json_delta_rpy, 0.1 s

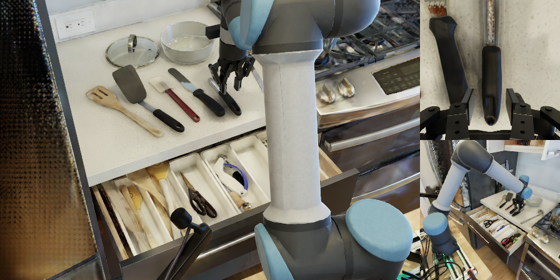R 665 -64 67, -1 4 -100, 0 -100 -4, 34. Camera -374 508 982, 65 -32 -69, -44 -90 0

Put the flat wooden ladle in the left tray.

{"arm": {"position": {"x": 14.7, "y": 33.1, "z": 1.5}, "rotation": {"roll": -0.3, "pitch": 0.1, "yaw": 2.7}}}
